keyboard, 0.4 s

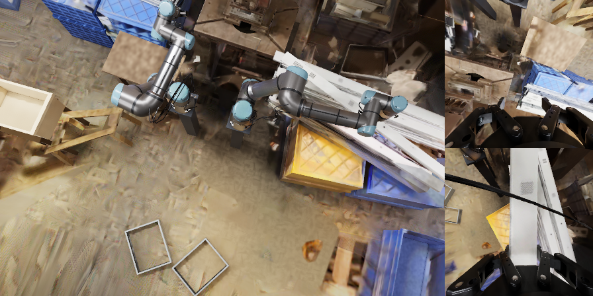R 824 1845 488, 1 100 0, 63 0 78, 63. L -263 1795 1100, 2 90 44, -100 0 5, 88. Camera 3012, 0 98 18, 100 0 0

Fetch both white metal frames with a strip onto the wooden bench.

R> f1 x41 L> a124 f29 s6 k3 q27 l1
